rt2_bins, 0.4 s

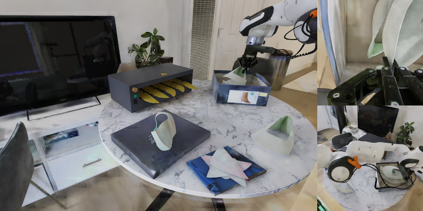R 639 -504 130, 9 5 -99, 73 68 10, 7. Camera 144 627 445, 69 -56 -45, -64 -77 -2

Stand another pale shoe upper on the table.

0 128 128 136 128 128 128 255
